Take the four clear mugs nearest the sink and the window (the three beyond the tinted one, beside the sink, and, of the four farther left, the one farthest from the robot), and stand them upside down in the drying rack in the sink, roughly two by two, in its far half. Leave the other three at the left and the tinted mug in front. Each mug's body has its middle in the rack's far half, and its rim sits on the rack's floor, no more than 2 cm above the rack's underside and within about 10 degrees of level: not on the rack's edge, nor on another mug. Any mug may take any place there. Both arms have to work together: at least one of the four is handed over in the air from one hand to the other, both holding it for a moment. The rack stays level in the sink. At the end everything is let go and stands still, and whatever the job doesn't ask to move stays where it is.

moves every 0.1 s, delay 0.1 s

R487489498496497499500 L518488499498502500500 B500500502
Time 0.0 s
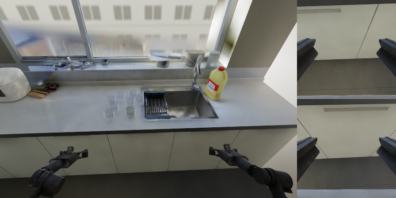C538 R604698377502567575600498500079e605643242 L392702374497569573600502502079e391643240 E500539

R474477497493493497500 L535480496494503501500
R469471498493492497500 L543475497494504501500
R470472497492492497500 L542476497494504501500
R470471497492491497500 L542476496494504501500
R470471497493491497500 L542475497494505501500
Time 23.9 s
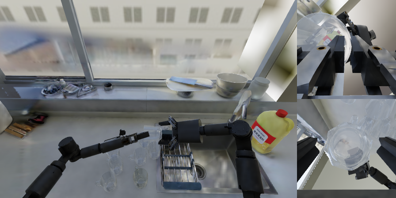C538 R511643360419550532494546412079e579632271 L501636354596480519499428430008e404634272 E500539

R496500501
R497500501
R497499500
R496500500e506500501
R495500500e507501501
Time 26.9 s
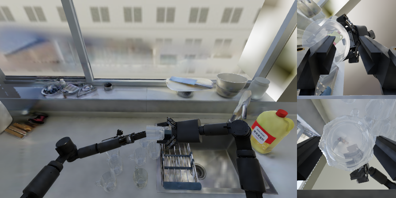C538 R512643360419550532494546412068e584633271 L497636355596480519499428430033e402634272 E500539

R509509507512499489490 L503510501501500507500
R508510508513499488490 L505511500501500508500e490499501
R507511508514498488490 L506512500501501508500e489499502
R506511508514497487490 L505512501502500508500
R506511508513497487490 L505511501502500508500
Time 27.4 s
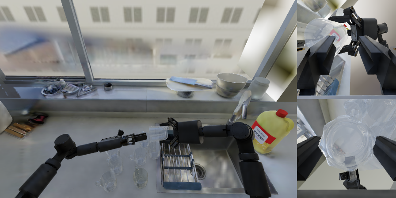C538 R516648364429557541508565424068e587634269 L498641355598492519508430429033e398634272 E500539

R507510508513497488490 L506510501501500508500
R507511508513496488490 L506511500501500509500
R506511508512495487490 L506511500502500508500
R506511508512495487490 L505511501502500508500
R507510509512494488490 L505511501501500508500
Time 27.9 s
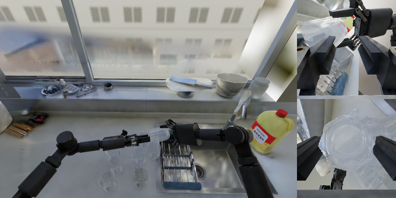C538 R519654368439562550530576443068e592635267 L502646356598506519518434427033e396634273 E500539

R507510508512493488490 L505511501502500508500
R507511508512493488490 L506511500502500508500
R506511508512493488490 L506510500501500508500
R506510508511492488490 L505510501501501508500
R507510508510491488490e516496507 L505511501502501509500
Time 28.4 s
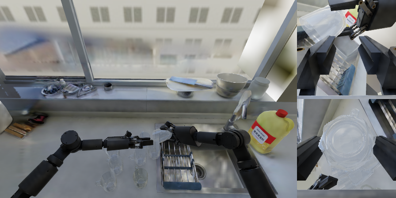C538 R522659372446562556554577466068e598635267 L505653355596520519527438426033e395633274 E500539

R507510509510491488490 L505510501502500509500
R507510509510491487490 L505510501502500508500
R506510508509490488490 L506510501502500508500
R506509508509490488490 L506510501501500508500
R507510509509490488490 L505510501502500508500
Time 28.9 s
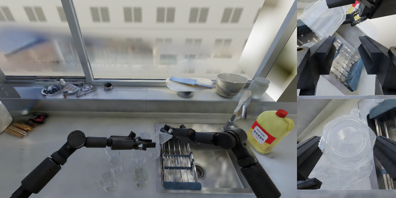C538 R526664377450564558574566491068e605633271 L507658356592534519536445425033e396632277 E500539

R506510508508489488490 L504509501502500508500
R506510508507488488490 L505509501502501508500
R506509508507488488490 L505509501502501508500
R506509508507488488490 L504508501501500508500
R506509508506488489490 L504508501501500508500
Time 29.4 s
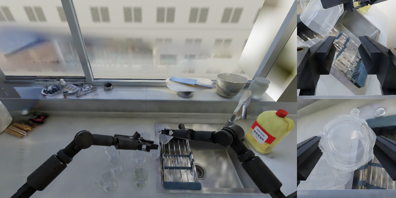C538 R529670381452567557586547517068e611629277 L510663357586547520543453423033e398631280 E500539

R506508508505487489490 L504507501502501508500
R506508508505487488490 L504507501502501508500
R506508508504487488490 L503507501502500508500
R505507507504487489490 L503507500501500508500
R505506507503487489490 L503506500501500509500
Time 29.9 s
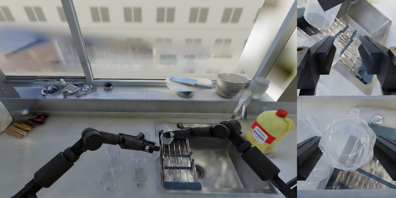C538 R531675384454572551587525543068e614623284 L512667357578558521549462422033e402629283 E500539

R505507507502487488490 L503505501502500508500
R502503504501492493490 L502503501501501505500e499495508
R501502504501492494490 L501503501501500505500e499493510
R503506503501488491490 L501504501502500507500
R502503503501492494490 L501503500501501505500
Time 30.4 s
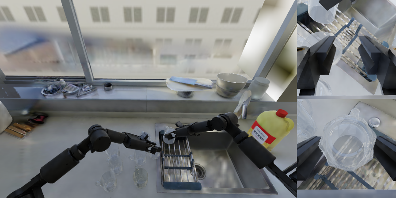C538 R534678386457578545580511559068e614617291 L513669357572566522553468422033e405627286 E500539

R501502503500493494490 L502502501501500504500
R501505502500490491490 L501503501501500506500
R500502502500492494490 L501502500501501505500e501492510
R500502502500497498490 L501501501501500505500e501492510
R501504501 L501503501501500506500
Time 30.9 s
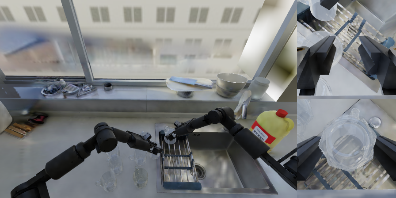C538 R535680387460583538570501571068e610612297 L514671357564573523556476421033e408624290 E500539

R501505501 L502503500501501506500
R501505501 L501502500501500506500
R501504501 L501501501501500506500
R500502501 L501501501501500504500
R500503500 L500502501501500504500
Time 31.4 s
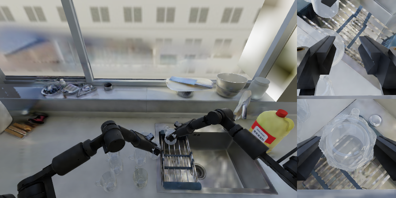C538 R535682388461584538570500571068e610612297 L515672357557579524558483420033e412620293 E500539

R500504500 L500503500501500506500
R500504500 L501502500501500507500
R500504500 L502501500501501507500
R500503500 L501501501501501506500
R500503500 L501502501501500507500
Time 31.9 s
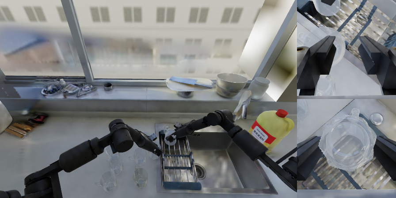C538 R535684388461584538570500571068e609613296 L515673357548584525559490420033e418617296 E500539

R500504500 L501502500501500509500
R500504500 L501501501501500509500
R500503500 L501501501501500507500
L501500500501500503500
Le504502497
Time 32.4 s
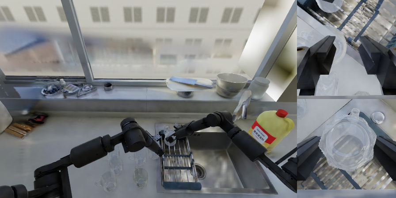C538 R535686388460583538570500571068e609613296 L515675357536589526559499419033e425612298 E500539

hold
hold
hold
hold
R500506501 L500503501
R499511503 L500506501
